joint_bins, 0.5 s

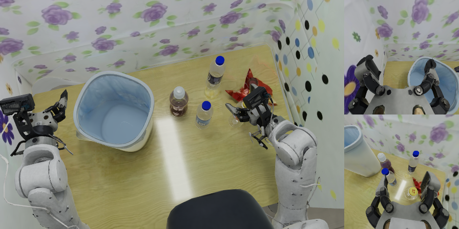R joints -86 -78 109 -131 -54 -23 64, 455 -257 304, 87 36 -34, 38 -93 0, 95. L joints 54 -71 -96 -120 68 5 -74, 556 311 459, 96 -3 -29, -3 -100 1, 120. Camera 197 38 1279, 25 -7 -97, -26 -96 0

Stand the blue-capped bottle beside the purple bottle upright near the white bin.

132 125 98 129 113 133 136 171 134 143 117 130 123 135 133 255
